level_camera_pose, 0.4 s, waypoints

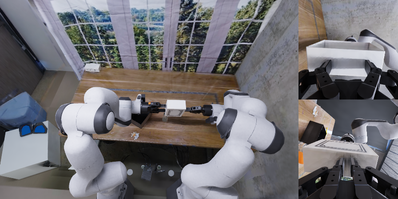R 258 912 528, -100 3 6, -5 -95 -30, 13. L 107 920 541, 100 0 -4, 0 -99 -13, 67. Camera 1156, 1 83 55, 100 -1 0
R564728382400503506495405470013 L527730385600500496500401487067

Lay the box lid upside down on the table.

R577733383402509485502420441013 L542736382600504495501409459067
